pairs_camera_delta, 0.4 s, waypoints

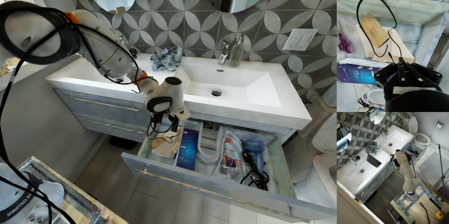R 42 107 801, 5 70 71, 16 -71 68, 4. Camera 451, -5 -70 -71

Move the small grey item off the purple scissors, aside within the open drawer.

position x=+1 y=+1 z=-1 rotation rx=-0.1 ry=+0.1 rz=+0.0 grip=-1
